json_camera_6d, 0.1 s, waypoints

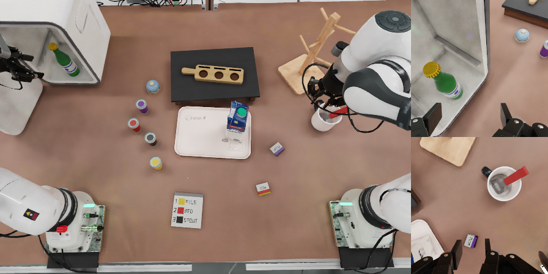R 370 -111 863, 1 35 94, 87 45 -18, 36. L -604 -251 956, 45 -7 89, 58 78 -24, 80. Camera 1037, -2 -35 -94
{"right": {"position": [0.370, -0.111, 0.863], "rotation": [0.486, -0.821, 0.300, 0.874, 0.451, -0.182], "gripper": 0.036}, "left": {"position": [-0.604, -0.251, 0.956], "rotation": [0.673, -0.628, -0.390, 0.585, 0.775, -0.239], "gripper": 0.080}}

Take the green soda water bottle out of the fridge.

{"right": {"position": [0.370, -0.111, 0.863], "rotation": [0.479, -0.823, 0.304, 0.877, 0.445, -0.178], "gripper": 0.036}, "left": {"position": [-0.592, -0.249, 1.016], "rotation": [0.492, -0.788, -0.370, 0.794, 0.581, -0.182], "gripper": 0.080}}
